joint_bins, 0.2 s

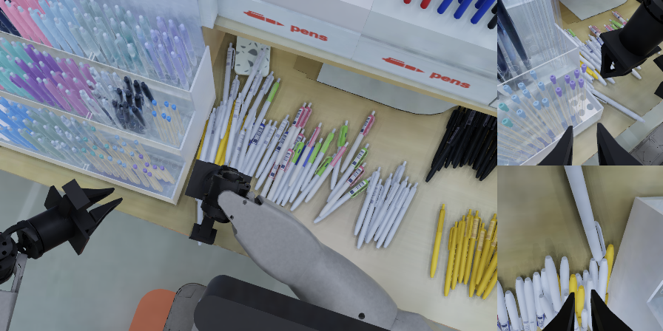R joints -20 -11 65 106 78 23 85, 362 193 60, 26 24 -93, -6 97 24, 14. L joints -58 17 35 -139 16 20 47, 255 328 181, 71 -49 -50, -57 -82 -1, 20. Camera 154 53 1193, 22 7 -97, 32 -95 0

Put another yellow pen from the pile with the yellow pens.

128 128 128 128 127 128 128 40 128 128 128 128 128 128 128 59
